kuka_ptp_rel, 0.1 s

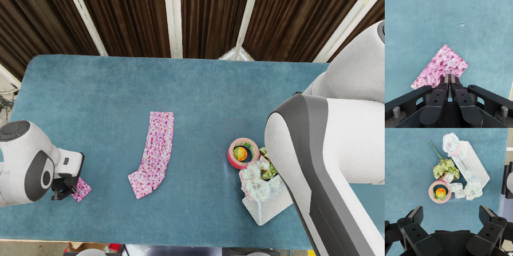R joints -1 -41 -1 -153 0 112 45, 331 -257 319, 0 1 -100, -100 2 0, 85. L joints 7 3 12 -168 10 156 53, 245 344 23, -27 -1 -96, -96 -3 27, 1. Camera 154 -39 846, 35 0 -94, 2 -100 1

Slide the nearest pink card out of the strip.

L: PTP_REL {A1 0.23, A2 0.09, A3 0.27, A4 0.13, A5 0.17, A6 0.04, A7 0.27}
L: GRIP(0.0)
